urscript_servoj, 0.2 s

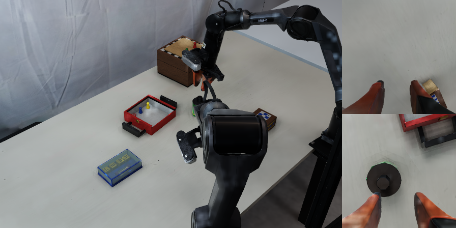R joints 18 122 -98 13 65 -66, 420 -116 108, 7 21 -98, 98 -19 3, 31. L joints -34 77 -35 -22 31 -87, 179 87 111, 20 -39 -90, 84 -40 36, 26. Camera -301 715 870, 56 -54 -63, -70 -72 0
servoj([0.3165, 2.1212, -1.7124, 0.2193, 1.1386, -1.1510]) # right
rq_move(175) # right
servoj([-0.5969, 1.3421, -0.6067, -0.3856, 0.5402, -1.5156]) # left
rq_move(189) # left

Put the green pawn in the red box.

servoj([0.2160, 2.1191, -1.7567, 0.3040, 1.1365, -1.1398]) # right
rq_move(173) # right
rq_move(187) # left
